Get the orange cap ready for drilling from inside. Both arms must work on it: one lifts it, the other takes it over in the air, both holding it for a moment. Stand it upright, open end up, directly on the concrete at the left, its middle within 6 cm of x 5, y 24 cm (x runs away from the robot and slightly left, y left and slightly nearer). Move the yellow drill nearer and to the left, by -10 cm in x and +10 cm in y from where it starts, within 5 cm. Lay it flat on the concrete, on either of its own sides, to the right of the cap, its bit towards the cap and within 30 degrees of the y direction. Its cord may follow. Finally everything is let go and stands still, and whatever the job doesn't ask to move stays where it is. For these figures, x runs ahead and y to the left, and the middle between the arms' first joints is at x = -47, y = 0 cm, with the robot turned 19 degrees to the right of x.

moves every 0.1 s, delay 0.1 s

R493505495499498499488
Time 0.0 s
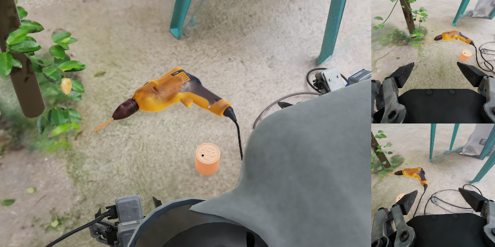C557 R556717414460559570586498551102e646660292 L469718345480558579597501524101e501643205

R487509491498497499488
R479515485497495498491
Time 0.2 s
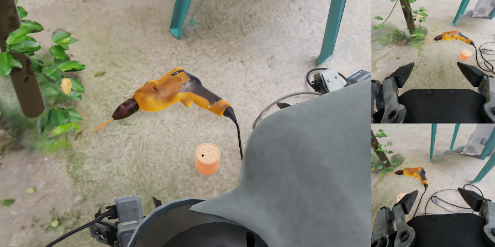C557 R554719412459560569585498553093e645661293 L469718345480558579597501524101e501643205

R474518482497493497500
R471519480497492497500e500504515
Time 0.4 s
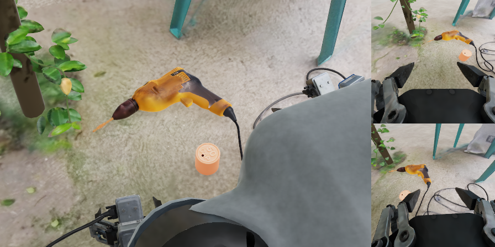C557 R549722409458562566583497556090e645661295 L469718345480558579597501524101e501643205

R472519480497493498500e499505516
R473520481497493497500
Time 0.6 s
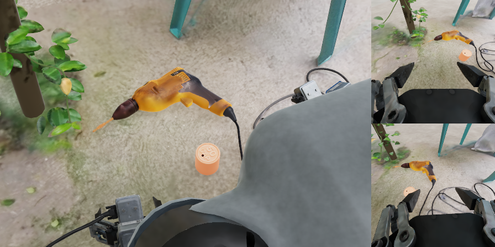C557 R544725405455564562580497560090e644662297 L469718345480558579597501524101e501643205

R472520480496493497500
R482512488498496498500
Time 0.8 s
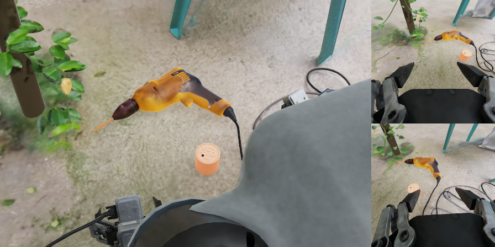C557 R538730401454567558577496564090e643664299 L469718345480558579597501524101e501643205

R482512488498495498500
R478517485497494497500e496506517
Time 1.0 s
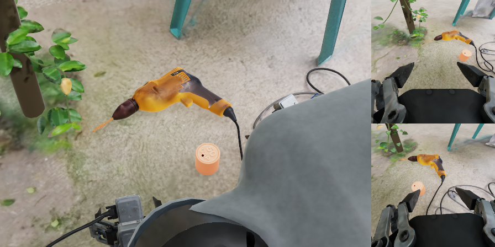C557 R535732399453568557575496566090e642665301 L469718345480558579597501524101e501643205

R471519481496493497500e493507519
R482512488498495498500
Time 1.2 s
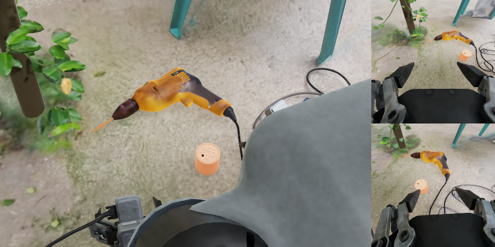C557 R530735395452571552571497570090e641666304 L469718345480558579597501524101e501643205

R483514490498495499500
R480519490498495498500
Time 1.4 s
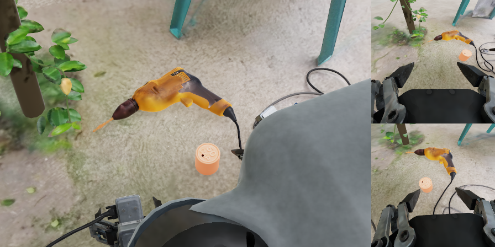C557 R527737393451571550569497572090e639667306 L469718345480558579597501524101e501643205

R478520488497495498500
R482516490498495498500e493505518
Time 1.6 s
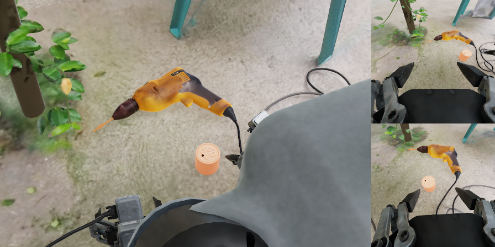C557 R522741391450573547567497575090e637669308 L469718345480558579597501524101e501643205

R488515496498496498500e496503521
R491514501499497498500
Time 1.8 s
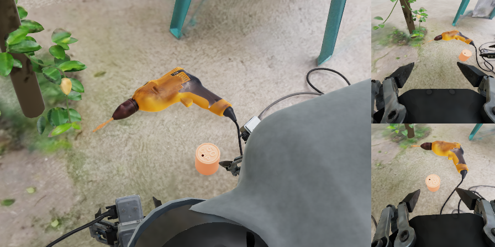C557 R519744389450574544564498577090e636670312 L469718345480558579597501524101e501643205

R493512502499497498500
R494510500
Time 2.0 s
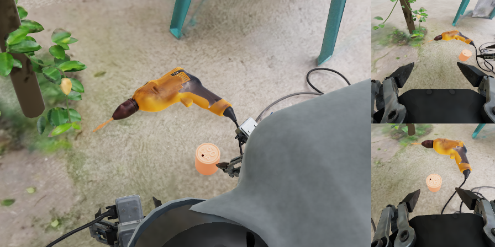C557 R518747390450575543563497578090e635670314 L469718345480558579597501524101e501643205

R495508501
R495508501499498500500e500500514
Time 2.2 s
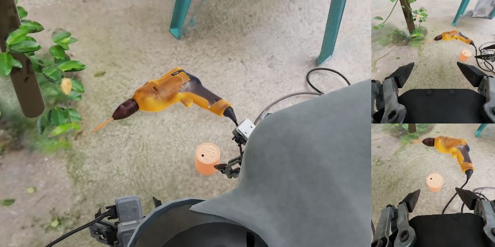C557 R517748390450576543562497578090e634671316 L469718345480558579597501524101e501643205

R495507501e501499517
R498506503500498499500
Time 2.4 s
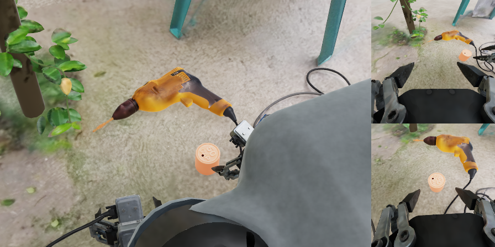C557 R516749390449576541561498579090e634671318 L469718345480558579597501524101e501643205

R497506500
R498504500
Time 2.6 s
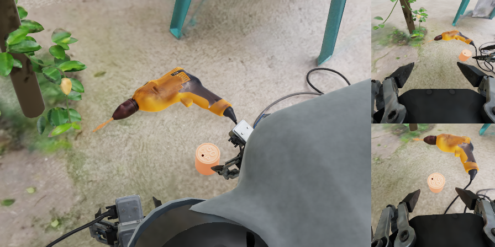C557 R516750390449576541560498580090e634671320 L469718345480558579597501524101e501643205

R499502500
hold
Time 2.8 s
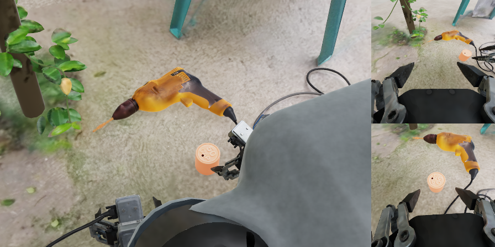C557 R516751390449576541560498580090e633671320 L469718345480558579597501524101e501643205

hold
R493509504 L501500501500499498489
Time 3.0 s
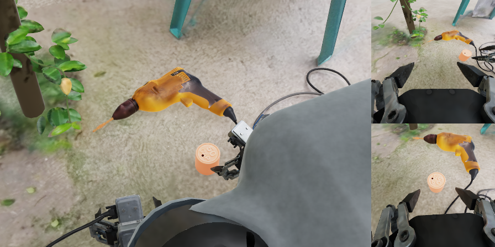C557 R515751390449576540560498580090e633671320 L469718345480558579597501524101e501643205

R487517508 L501500502499499497489
R483525512 L502499505499498495491
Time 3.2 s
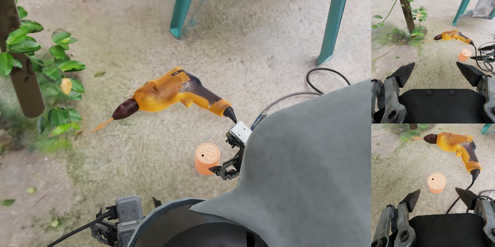C557 R513754392449576540560498580090e630672321 L469719345480560578597499525093e501643205

R483529514 L502497508499497492500e492507505
R486525512 L502497507499497493500e488506504
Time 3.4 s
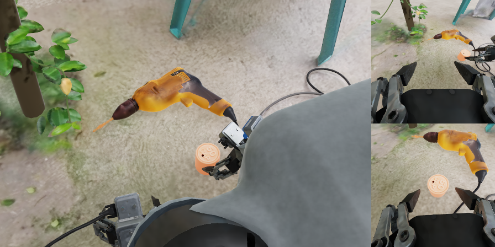C557 R509759394449576540560498580090e625674324 L470719346482562577596493528091e500644206

R490520509e485502518 L503496509498496492500
R491517508e488501518 L507498511496495487500
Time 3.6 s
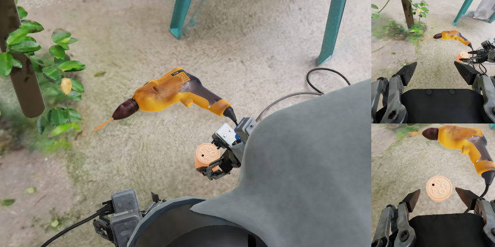C557 R506763396449576540561499580090e622674327 L471719346484564575595489530091e499646207

R495512506 L506495514497494486500e495517514
R498508503 L503493515498494487500e489515514
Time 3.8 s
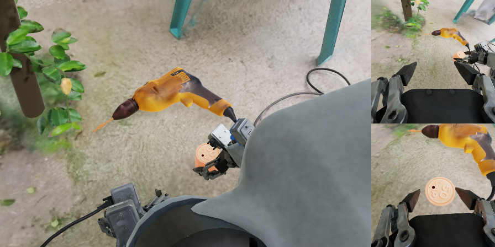C557 R505765398449576540560498580090e620674329 L472719349488568572591479535091e499649210

R499504501500500499460 L505496513497495487500
R499501500500500499460 L504496514497494486500
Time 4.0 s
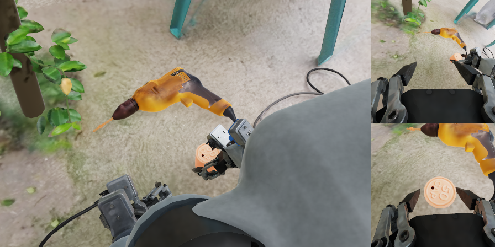C557 R504766398449576540560498580082e619675329 L474718351492571570588471539091e499653213

R500500500500500500463e503498508 L503495514497493486500e489516518
R501500500500500500482e504497509 L503495514497493487500e464509513
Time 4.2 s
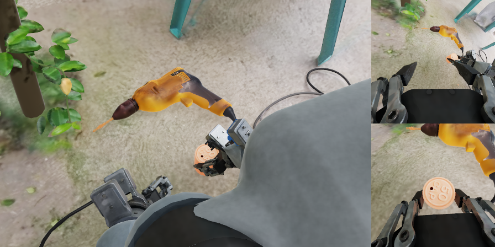C557 R504766398449576540561498580061e619674331 L475718354497573568581462545091e497656216

R501500501500499499483 L504497512497495488500
R501500501500500499483 L506498513497495487500
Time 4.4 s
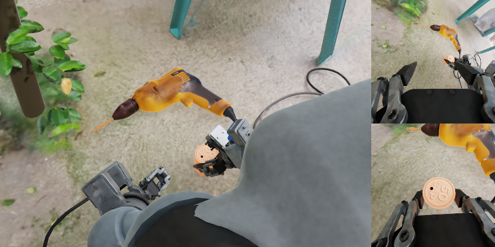C557 R504766397449576540560498580061e620674332 L476717356501575566576456549091e491658219

R501500501500500500483 L504499512496495486500e469507516
L503498512496495487500e471507517
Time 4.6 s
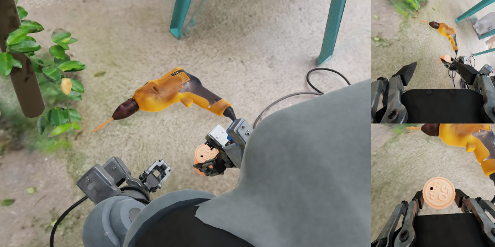C557 R504766398449576540560498580061e620674332 L478717358507577564568449553091e486659222

R501493500 L503499512496495487500
R501487500 L505499512497494486500
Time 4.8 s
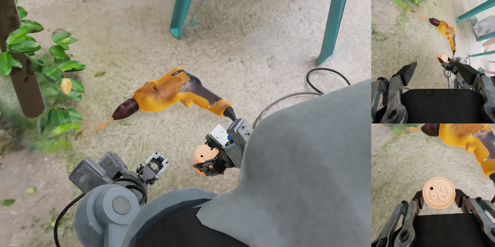C557 R504766398449577540560498580061e620674332 L479716360513578562561445557091e483661226

R500477500497502505490e515494505 L503499512497493487500e487508517
R499471500494503510490e521492504 L503500512496494487500e480505516
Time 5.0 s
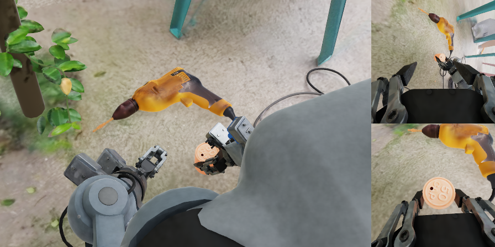C557 R504762397448576538561502579061e623673333 L480716363518577561551440561091e480663229

R500473501493503514490 L504501511496495487500
R497477499492503517490 L504501511496494486500
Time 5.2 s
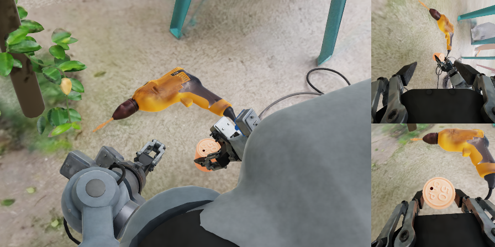C557 R504756397441572536561512578060e626672333 L482716365523577559544437565091e478664232

R501483498491504516485 L504501511496493486500e479500513
R501484499490504516485 L503501512496493486500e471496512
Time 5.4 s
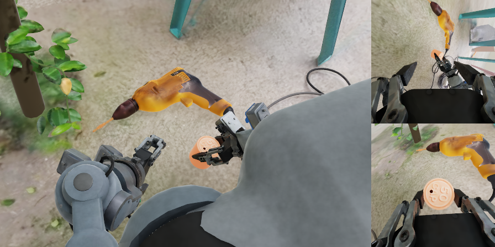C557 R504752397434567532561524575060e629671332 L483715367529575559532434568091e475665235

R500483499490504516485 L505503509496495487500
R502485500490504516490 L507503510496495486500
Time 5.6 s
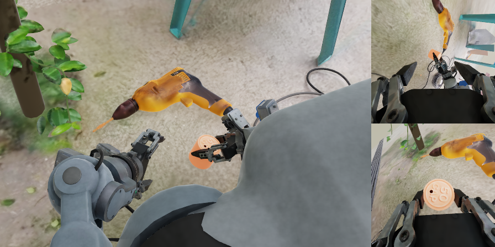C557 R503748396426561529559537572060e631670330 L484715369534574558524434571091e472665237

R502486498490504516490 L507503510496494486500e483499511
R503486498491504516490 L505503511496493486500e480497510
